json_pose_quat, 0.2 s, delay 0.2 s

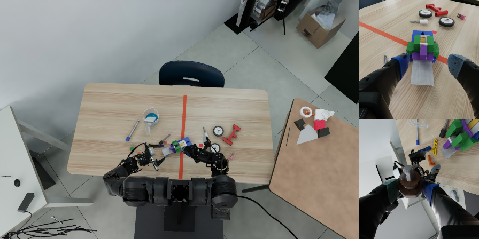R 208 -20 205, 35 80 -48, -26 -41 -87, 31. L 228 92 89, 43 -88 -21, -89 -45 3, 52. Camera -41 -6 1324, 35 1 -94, 2 -100 -1
{"right": {"position": [0.208, -0.020, 0.205], "rotation": [0.502, -0.835, 0.207, -0.084], "gripper": 0.031}, "left": {"position": [0.228, 0.092, 0.089], "rotation": [0.341, 0.668, -0.400, 0.527], "gripper": 0.052}}

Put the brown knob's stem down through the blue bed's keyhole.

{"right": {"rotation": [0.503, -0.835, 0.206, -0.084], "gripper": 0.000}, "left": {"position": [0.206, 0.066, 0.122], "rotation": [0.402, 0.638, -0.298, 0.586], "gripper": 0.054}}
